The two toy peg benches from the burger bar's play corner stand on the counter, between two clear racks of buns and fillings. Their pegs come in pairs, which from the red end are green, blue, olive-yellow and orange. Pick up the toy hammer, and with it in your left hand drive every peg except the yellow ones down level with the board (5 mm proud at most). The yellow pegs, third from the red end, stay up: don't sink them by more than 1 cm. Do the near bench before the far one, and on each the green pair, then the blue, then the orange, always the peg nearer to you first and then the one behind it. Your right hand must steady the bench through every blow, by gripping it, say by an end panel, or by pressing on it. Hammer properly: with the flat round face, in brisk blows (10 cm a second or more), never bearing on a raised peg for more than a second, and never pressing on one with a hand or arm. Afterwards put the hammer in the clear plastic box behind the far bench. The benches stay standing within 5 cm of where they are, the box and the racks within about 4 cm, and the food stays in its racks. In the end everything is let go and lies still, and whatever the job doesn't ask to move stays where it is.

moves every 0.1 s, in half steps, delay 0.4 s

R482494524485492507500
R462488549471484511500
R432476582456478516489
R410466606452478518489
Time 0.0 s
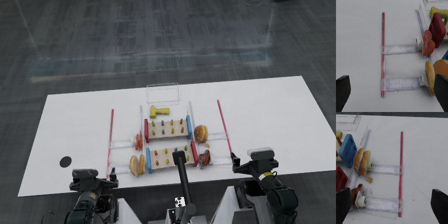C558 R569696320488557581599503512097 L428697306495561579600503504097

R393470617455480514489
R385476618459486508493
R387488616466494503491
R384496612470496501494
R378506606474498500492
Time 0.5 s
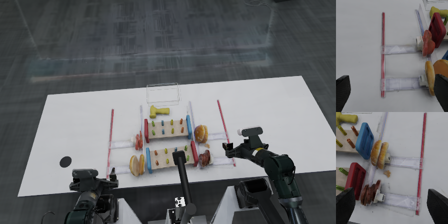C558 R558694332473577559596516522086 L428697306495561579600503504097

R378512604478498498494
R377520597482500498492
R377528593482502498494
R378538587484504499492
R378544585486504499495
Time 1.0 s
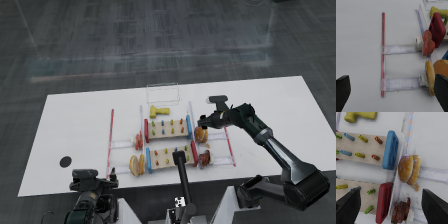C558 R534695355470589534595523522072 L428697306495561579600503504097

R380554580488504499495
R381560576490504499500
R383572570492506499500
R386578564494506499500
R397594555494510497500
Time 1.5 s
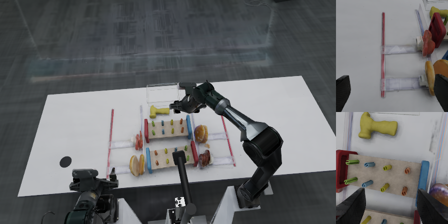C558 R507703375471593523595525517061 L428697306495561579600503504097

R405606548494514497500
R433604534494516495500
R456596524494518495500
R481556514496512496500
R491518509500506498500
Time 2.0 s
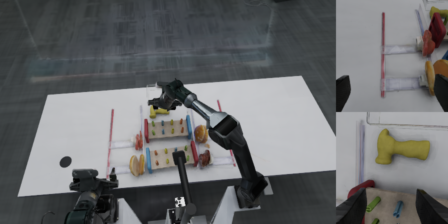C558 R483721390473594519596526511059 L428697306495561579600503504097

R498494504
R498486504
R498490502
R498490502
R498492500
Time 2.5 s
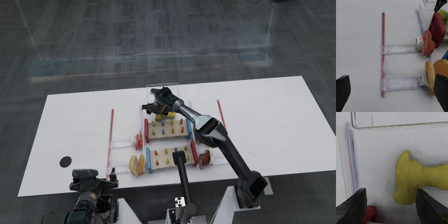C558 R476738393477596517597523501059 L428697306495561579600503504097

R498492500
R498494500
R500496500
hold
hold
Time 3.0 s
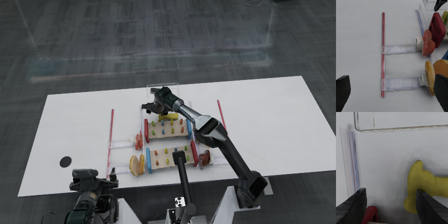C558 R476737394477596518597523501059 L428697306495561579600503504097

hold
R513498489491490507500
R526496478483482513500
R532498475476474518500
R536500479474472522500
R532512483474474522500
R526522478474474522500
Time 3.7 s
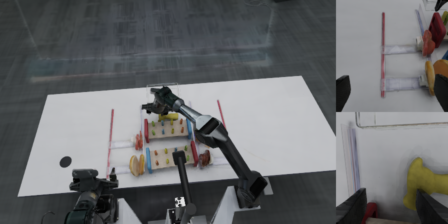C558 R477736392476596515597523504059 L428697306495561579600503504097

R516532481481482514500
R509540487487488509500
R503544492492494503500
R501544494494498501500
R500532500
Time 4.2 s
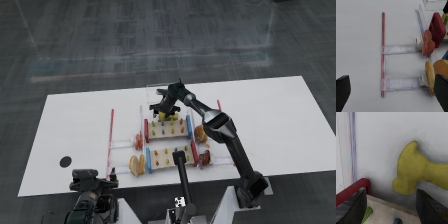C558 R483737388462592494591538515059 L428697306495561579600503504097

R500520502
R497514516504508496500
R496514528511516491500
R495516538513522485500
R492514539516524483500
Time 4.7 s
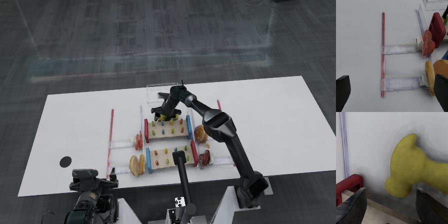C558 R484742386461591489590540516059 L428697306495561579600503504097

R492514539516524483500
R494514540516524481500
R498512528511518487500
R501512514505510492500
R504512504
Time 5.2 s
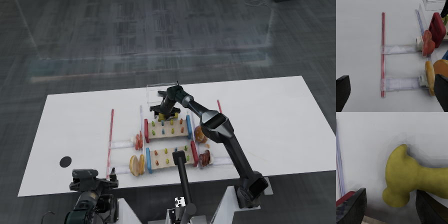C558 R483743391468595500594532509059 L428697306495561579600503504097

R502510500
R502510500
R502510500
R502508500
R502506500
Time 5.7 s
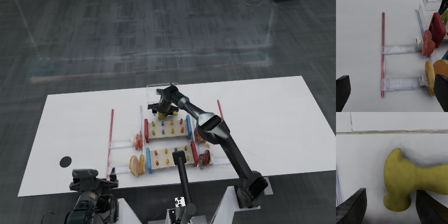C558 R482744396475596509597525503059 L428697306495561579600503504097

hold
hold
hold
R502508496503500494500
R505518490503502488500
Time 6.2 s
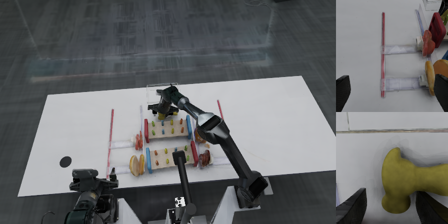C558 R483745395475597508597524503059 L428697306495561579600503504097

R505522488505502486500
R503526484505502484500
R501518490503502490500
R498508496
R498504498
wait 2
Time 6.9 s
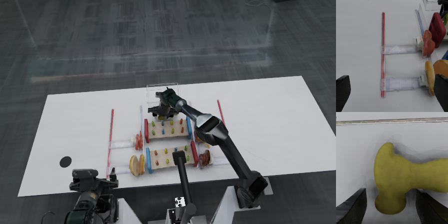C558 R484748394483598510598517502059 L428697306495561579600503504097

R498504500
hold
hold
hold
hold
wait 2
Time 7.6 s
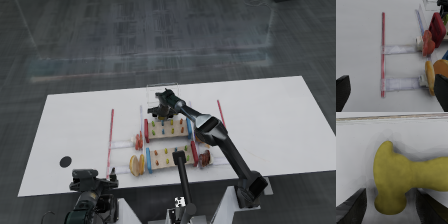C558 R484748394485598511599515502059 L428697306495561579600503504097

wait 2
R500500500500500500460
R500500500500500500460
R500500500500500500460
R500500500500500500464
R500500500500500500464
